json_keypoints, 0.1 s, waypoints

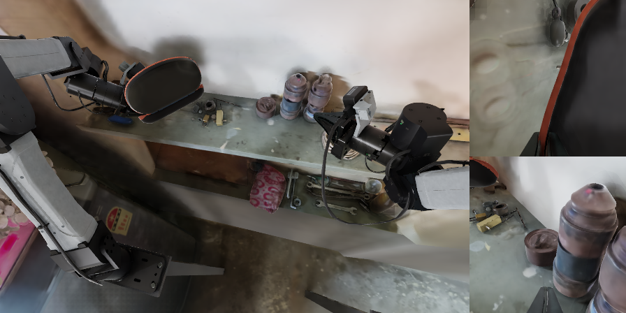R 388 -64 100, 51 84 -19, 85 -52 -1, 0. L 374 354 62, 19 -72 -67, -14 -70 70, 5. Camera 54 -3 554, 41 20 -89, 23 -97 -11
{"right": {"points": [327.1, -164.5, 121.8, 379.6, -58.5, 99.6, 396.7, -68.9, 99.5]}, "left": {"points": [351.5, 439.8, 142.8, 372.3, 345.0, 71.0, 375.7, 362.7, 53.2]}}

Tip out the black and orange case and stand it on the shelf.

{"right": {"points": [327.8, -165.1, 121.9, 380.2, -59.0, 99.9, 397.3, -69.4, 99.7]}, "left": {"points": [365.8, 430.8, 188.3, 375.3, 363.7, 88.7, 380.3, 380.9, 79.7]}}
